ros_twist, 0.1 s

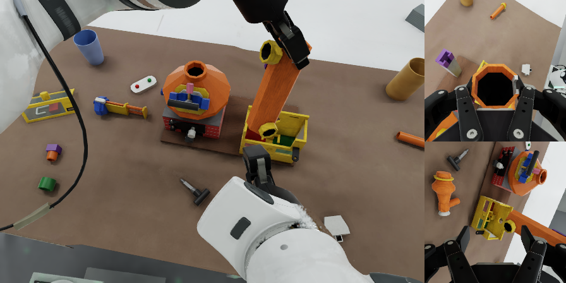R 300 -37 339, 64 15 -75, 69 31 65, 75. L 522 -75 404, 7 -57 -82, -88 -42 21, 59. Camera 140 4 763, 45 8 -89, 19 -98 1

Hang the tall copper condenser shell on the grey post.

right_twist: {linear: {x: 0.023, y: -0.072, z: 0.039}, angular: {x: 0.46, y: 0.26, z: -0.51}}
right_gripper: {position: 0.075}
left_twist: {linear: {x: 0.096, y: -0.051, z: -0.016}, angular: {x: -0.26, y: -0.32, z: -0.58}}
left_gripper: {position: 0.019}
